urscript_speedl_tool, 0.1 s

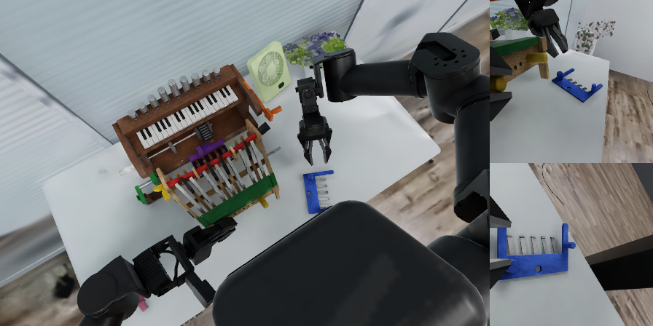R 220 754 257, 25 68 -69, -96 28 -7, 33. L -41 714 56, 76 41 50, -17 87 -46, 18. Camera 848, 0 95 31, 100 0 0

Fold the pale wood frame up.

speedl(in_tool([0.000, 0.000, 0.000, 0.00, 0.00, 0.00]), a=5) # right
rq_move(174) # right
speedl(in_tool([-0.008, -0.156, -0.068, -0.10, 0.26, -0.59]), a=5) # left
rq_move(255) # left
